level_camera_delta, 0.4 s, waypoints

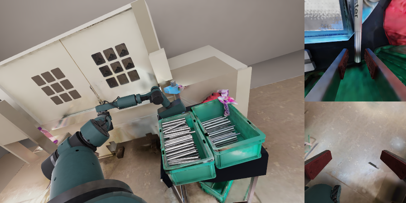R 483 835 -220, 43 87 26, 55 -2 -84, 86. L -19 589 640, 27 96 10, 96 -27 -6, 26. Base. Head 58 44. Camera 644, -18 52 83, 94 33 0

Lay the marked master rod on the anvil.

R500501499500500500500 L501502500500499500501 B500500500 E499500
